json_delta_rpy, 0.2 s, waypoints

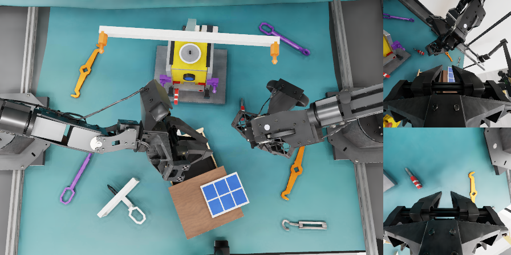R -30 -196 43, 11 -28 -96, -55 -81 17, 25. L -72 -28 199, 0 -90 -44, -79 -27 55, 27. Camera -150 0 778, 20 -1 -98, -2 -100 0

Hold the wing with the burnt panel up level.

{"right": {"position": {"x": -6.4, "y": -11.5, "z": 1.2}, "rotation": {"roll": -1.2, "pitch": 7.6, "yaw": -9.6}, "grip": 0.41}, "left": {"position": {"x": 21.2, "y": -25.2, "z": 1.9}, "rotation": {"roll": -1.1, "pitch": -1.1, "yaw": 11.6}, "grip": 0.42}}
